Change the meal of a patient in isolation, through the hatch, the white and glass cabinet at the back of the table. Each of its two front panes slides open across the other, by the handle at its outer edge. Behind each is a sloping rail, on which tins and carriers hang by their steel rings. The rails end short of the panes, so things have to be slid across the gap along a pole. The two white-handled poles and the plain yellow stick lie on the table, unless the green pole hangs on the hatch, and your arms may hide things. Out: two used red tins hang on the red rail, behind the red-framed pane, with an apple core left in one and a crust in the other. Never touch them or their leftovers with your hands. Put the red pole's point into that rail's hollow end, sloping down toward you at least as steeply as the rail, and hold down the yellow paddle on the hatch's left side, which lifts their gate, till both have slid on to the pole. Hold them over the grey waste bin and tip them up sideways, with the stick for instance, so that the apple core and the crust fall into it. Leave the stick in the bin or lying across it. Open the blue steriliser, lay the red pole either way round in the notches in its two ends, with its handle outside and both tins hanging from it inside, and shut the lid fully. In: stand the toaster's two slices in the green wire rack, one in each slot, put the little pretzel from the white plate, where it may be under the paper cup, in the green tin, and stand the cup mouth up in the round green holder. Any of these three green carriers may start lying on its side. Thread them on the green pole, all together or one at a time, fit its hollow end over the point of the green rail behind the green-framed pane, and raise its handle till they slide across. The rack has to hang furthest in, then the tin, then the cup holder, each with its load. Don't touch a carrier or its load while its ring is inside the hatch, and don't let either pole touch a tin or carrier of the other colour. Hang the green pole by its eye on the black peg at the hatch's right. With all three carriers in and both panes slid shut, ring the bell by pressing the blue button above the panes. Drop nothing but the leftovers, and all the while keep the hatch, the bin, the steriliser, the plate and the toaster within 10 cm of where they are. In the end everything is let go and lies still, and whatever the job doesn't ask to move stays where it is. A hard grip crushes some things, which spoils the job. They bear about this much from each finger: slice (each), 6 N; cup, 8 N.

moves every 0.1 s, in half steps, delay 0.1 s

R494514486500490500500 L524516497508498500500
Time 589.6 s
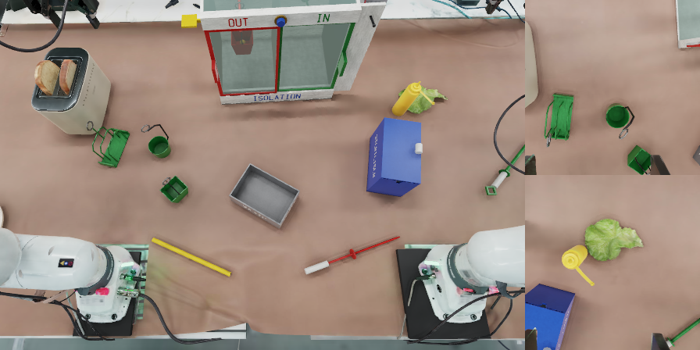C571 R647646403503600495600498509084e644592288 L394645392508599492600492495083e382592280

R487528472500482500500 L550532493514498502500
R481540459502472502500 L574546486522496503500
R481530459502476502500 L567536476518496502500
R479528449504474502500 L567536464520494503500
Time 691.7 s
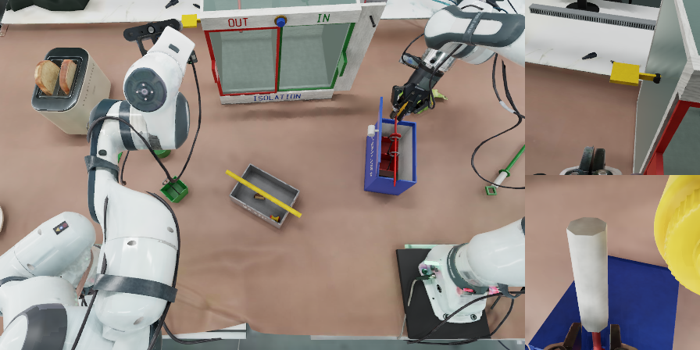C571 R609727379465581452594531484022e643604312 L442668393489564576598492520000e439625228

L440496482500506490500
R506490508 L439498480500506490500
R510478516 L437498480500504490500
R515466522 L425494480500504490500
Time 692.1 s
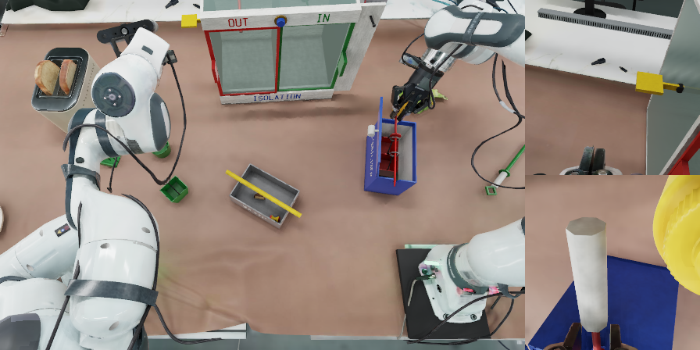C571 R610727379465581452594531484022e643604312 L431666391490563577597489521000e435622225

R513466520 L442498482500504490500e452460491
R515452522 L440500482500504490500e448458491
R517440522 L437504480500506490500
R519430527 L425504480498504490500
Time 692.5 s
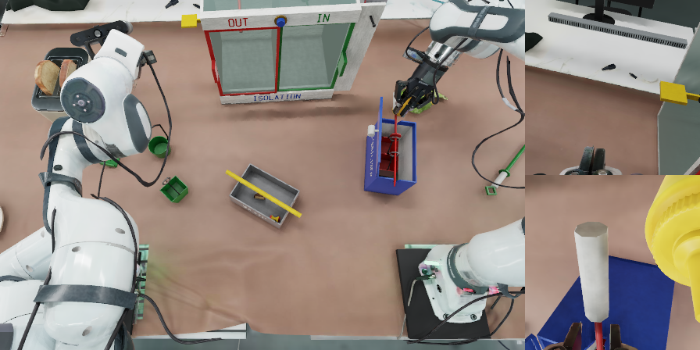C571 R611723381464581453593532484022e643604312 L420663389490561579597487522000e430619223

R517442522 L442508484498504492500
R512432514500494496500 L440510484498504492500
R506424506502490496500 L436510482500504492500
R500410504504486496500 L425510480500502492500
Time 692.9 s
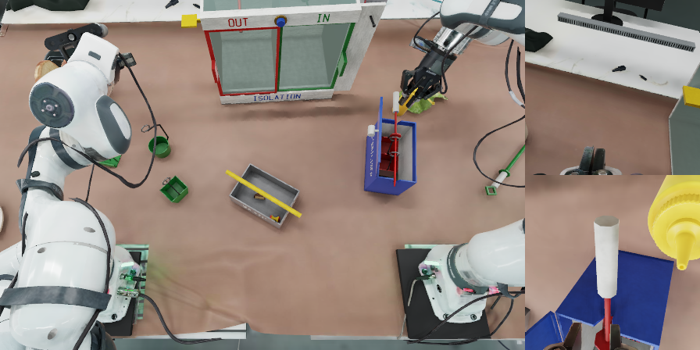C571 R613715384464581453593532484022e644603310 L410663386490561578596485524000e426616222

R500426504504488496500 L442510484500504492500
R492426496506482496500 L442516482498504492500
R484430488508476496500 L438516482498502492500
R479426481510468498500 L427518480498502492500
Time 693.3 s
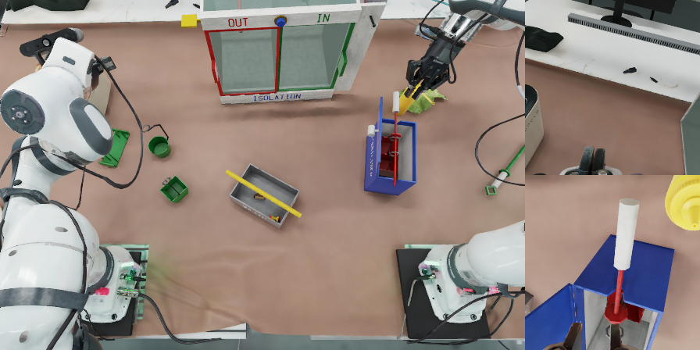C571 R612703383468582453594532491022e643600305 L397663383490561578595483525000e422614220

R482442486508472498500 L444516484500502492500
R482450486510472498500 L442520482500502492500
R484458486512470498500 L440522482498502494500
R483460482512464500500 L429524480498500494500e478484505
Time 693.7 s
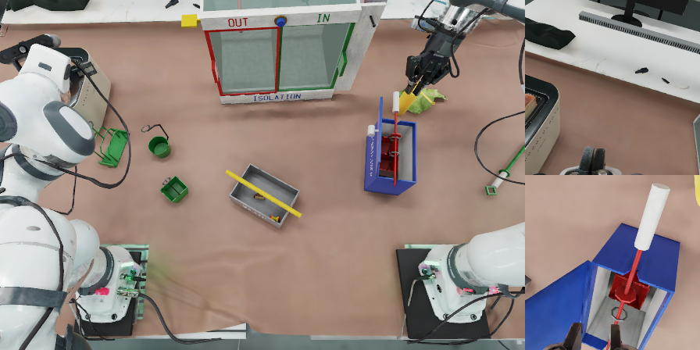C571 R609694381474584453595531504022e641597301 L386664380490562578594481527000e419612219

R486470486510472500500 L446520485498502494500
R487472482510470498500 L444522484498502494500
R487476480510468498500 L438524482498502494500
R483478476512464498500 L429526478496500494500
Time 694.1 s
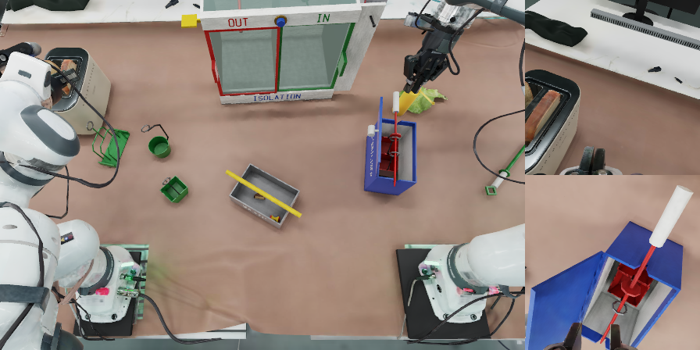C571 R605689379480587454594531518022e640596297 L375667377489563577593481530000e417611219

R487482478510472500500 L446524485498502494500e492486514
R487486478510472498500 L444526484496500494500
R489488478512470498500 L438528482496500494500
R485490476514466498500 L423530478494498494500
